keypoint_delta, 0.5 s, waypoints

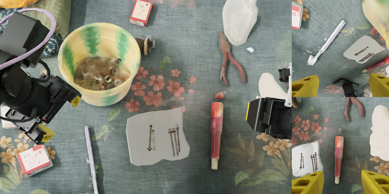R 275 661 224, -20 86 48, 97 23 0, 45. L -116 673 209, 35 94 -1, 59 -21 78, 60. Camera 850, 6 93 35, 100 -7 0

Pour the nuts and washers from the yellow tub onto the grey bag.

R500500500496499500504501500 L497512565548470474565460451
